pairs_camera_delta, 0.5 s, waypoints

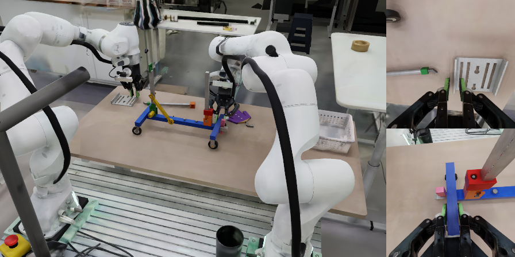R 112 -28 1427, -22 96 -17, -96 -17 24, 23. L -283 -166 1670, 0 83 55, -97 -12 19, 20. Camera 829, 0 -83 -55

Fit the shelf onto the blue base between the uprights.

R: position x=+0 y=+0 z=+0 rotation rx=+0.1 ry=-0.1 rz=+0.0 grip=-23 | L: position x=-1 y=+22 z=+17 rotation rx=+0.2 ry=+0.0 rz=+0.0 grip=-1
